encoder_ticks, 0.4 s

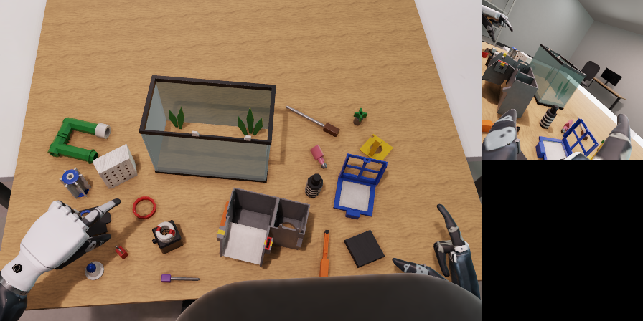R joints 16 -20 -10 -15 6 -25 5, 322 -263 170, 62 78 4, 65 -54 53, 97, tips 12 67 176, 13 173 175, -3 97 122, -22 100 124, -41 101 123. L joints -5 58 -19 -6 40 -25 24, 382 247 139, 51 -61 -60, 47 -39 80, 72, tips -10 79 177, -11 164 184, 4 98 123, 23 100 124, 41 103 123. Camera 109 34 886, 45 -2 -89, -5 -100 0
2229,1820,1929,1880,2121,1764,2108,97,12,67,176,13,173,175,-3,97,122,-22,100,124,-41,101,123,1991,2702,1832,1983,2499,1758,2316,72,-10,79,177,-11,164,184,4,98,123,23,100,124,41,103,123

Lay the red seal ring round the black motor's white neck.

2229,1820,1929,1880,2121,1764,2108,97,12,67,176,13,173,175,-3,97,122,-22,100,124,-41,101,123,1902,2738,1731,2019,2682,1784,2415,65,-10,80,177,-11,161,185,4,98,123,23,100,124,41,103,123
